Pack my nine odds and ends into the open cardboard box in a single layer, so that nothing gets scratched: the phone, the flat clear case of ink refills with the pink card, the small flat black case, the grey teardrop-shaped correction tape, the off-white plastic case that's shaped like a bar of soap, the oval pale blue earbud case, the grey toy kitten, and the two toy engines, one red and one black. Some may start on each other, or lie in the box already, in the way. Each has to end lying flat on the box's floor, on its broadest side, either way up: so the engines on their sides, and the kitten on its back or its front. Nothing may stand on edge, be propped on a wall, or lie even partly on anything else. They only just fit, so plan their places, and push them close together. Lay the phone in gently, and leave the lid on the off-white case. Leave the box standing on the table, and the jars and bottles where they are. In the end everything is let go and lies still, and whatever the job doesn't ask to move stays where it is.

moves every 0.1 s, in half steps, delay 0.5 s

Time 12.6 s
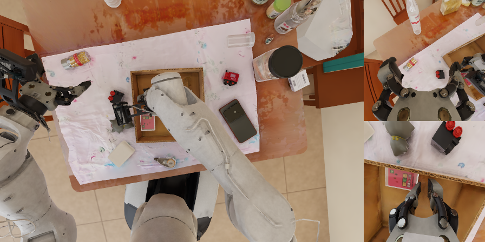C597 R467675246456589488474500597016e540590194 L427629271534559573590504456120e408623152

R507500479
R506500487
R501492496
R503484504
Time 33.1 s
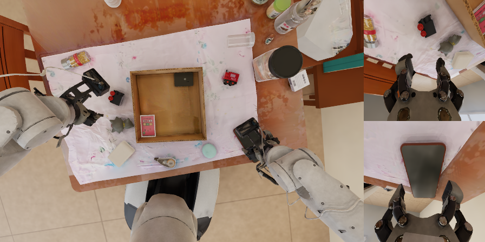C597 R571678210497600504583500556098e617577156 L428655242503600500567498425056e373580185

R500502498500500500460
R500502498500500500460
R500502498500500500460
R500502498500500500460
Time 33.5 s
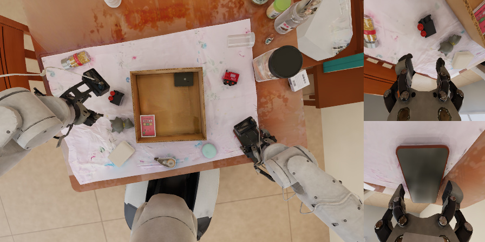C597 R571682210497600504583500556086e616578157 L428655242503600500567498425056e373580185

R500490498
R500478498
R500458500
R501442506
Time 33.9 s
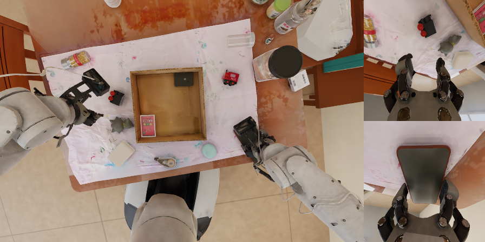C597 R571682210498600504583500556083e616578157 L428655242503600500567498425056e373580185

R501460508
R499482508
R501494504
R501496504
